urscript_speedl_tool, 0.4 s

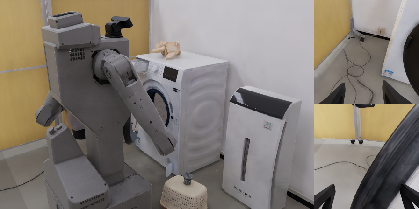R -212 698 1870, -61 32 72, 76 -1 65, 86. L -479 689 2207, 51 42 75, 83 0 -56, 48. Camera 1294, 0 34 94, 100 0 0

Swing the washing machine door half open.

speedl(in_tool([0.028, -0.099, 0.084, 0.27, 0.10, -0.06]), a=5) # right
rq_move(13) # right
speedl(in_tool([0.000, 0.000, 0.000, 0.00, 0.00, 0.00]), a=5) # left
rq_move(115) # left
